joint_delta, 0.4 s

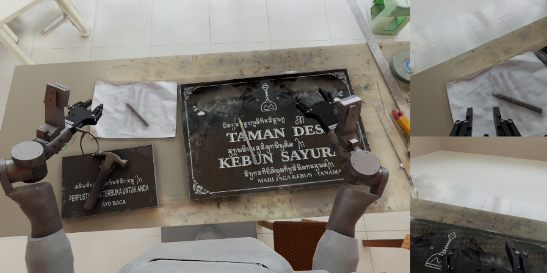R joints -16 11 28 -110 4 19 39, 464 -347 130, 93 24 -28, 26 -97 2, 70. L joints 7 27 -17 -115 3 49 -47, 475 319 134, 75 -30 -59, -43 -90 -8, 31. Camera 156 -17 855, 26 0 -96, -6 -100 -2

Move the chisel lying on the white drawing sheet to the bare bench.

L454624579563515416413496
